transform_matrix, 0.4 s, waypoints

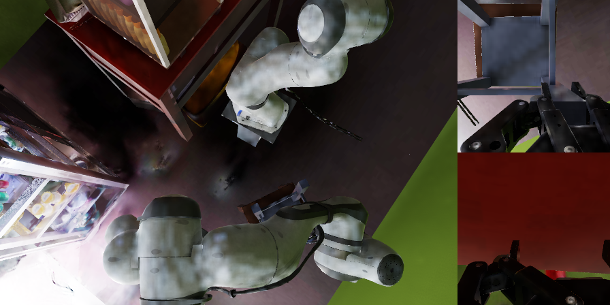R 357 -653 861, 50 1 -87, -1 100 0, 88. L -440 -3 651, 15 -10 -98, -57 -82 0, 28. Camera -128 86 1686, 8 -14 -99, -87 -50 0
right matrix: -0.867 -0.015 0.498 0.357 -0.013 1.000 0.007 -0.653 -0.498 -0.001 -0.867 0.861; gripper: 0.088
left matrix: 0.811 -0.565 0.148 -0.440 -0.556 -0.825 -0.101 -0.003 0.179 -0.001 -0.984 0.651; gripper: 0.028

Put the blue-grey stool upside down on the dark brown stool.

left matrix: 0.812 -0.565 0.149 -0.430 -0.556 -0.825 -0.100 -0.003 0.179 -0.001 -0.984 0.615; gripper: 0.000
